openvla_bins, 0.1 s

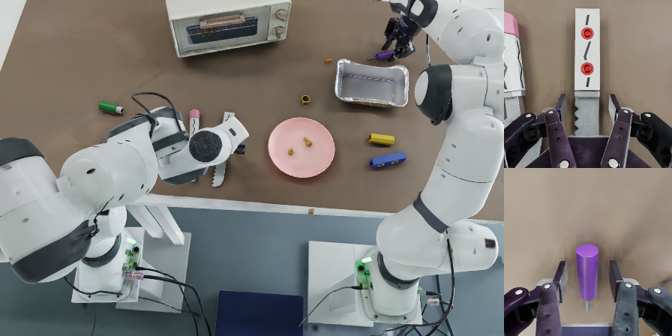R 456 -384 1363, -22 43 87, 29 89 -37, 46. L -84 -62 1216, 5 -4 100, 99 12 -5, 55. Camera 1111, 2 -38 -92

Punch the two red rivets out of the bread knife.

128 128 128 128 128 128 122 128 128 128 128 128 128 151
